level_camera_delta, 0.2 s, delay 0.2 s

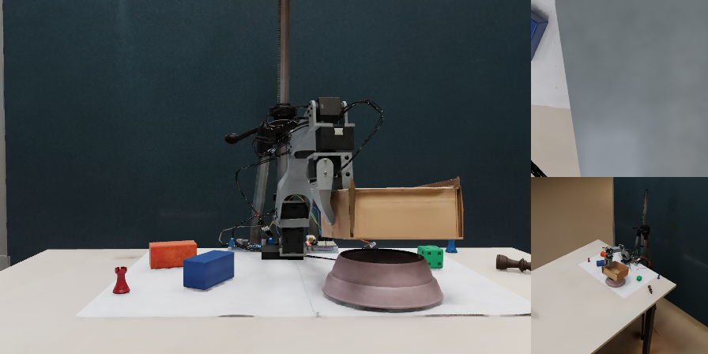R 58 57 460, 4 99 -14, 99 -2 13, 5. Camera 141, 0 5 100, 100 0 0

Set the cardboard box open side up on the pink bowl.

R497504501502503500495
